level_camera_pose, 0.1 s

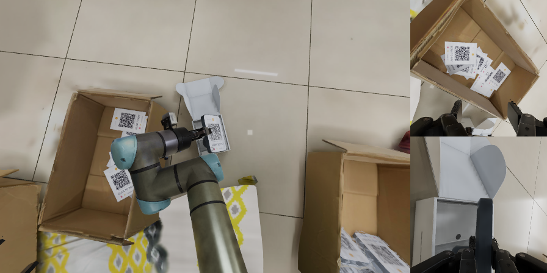R -2 585 99, 63 72 29, 71 -69 15, 21. L -335 290 -169, 0 89 46, -50 -40 77, 63. Camera 711, -1 99 14, 100 1 0
R499646275563572529571431515021 L416573208500589546450460577063

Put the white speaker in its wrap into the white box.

R500646275563572529571432515003 L416573208500589546467457584061
